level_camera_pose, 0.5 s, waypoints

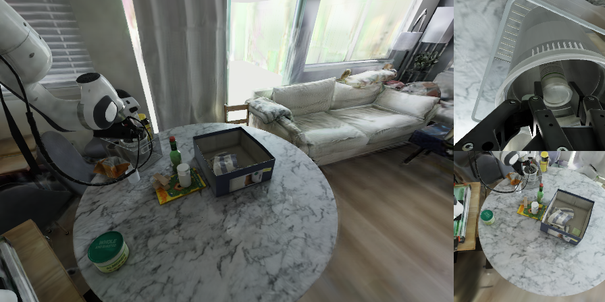R -414 467 727, 3 92 39, -100 0 9, 33. Camera 583, 1 59 81, 100 -2 0
R397617432503592539400500509033

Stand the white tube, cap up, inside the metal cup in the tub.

R397617432503592539400500509048
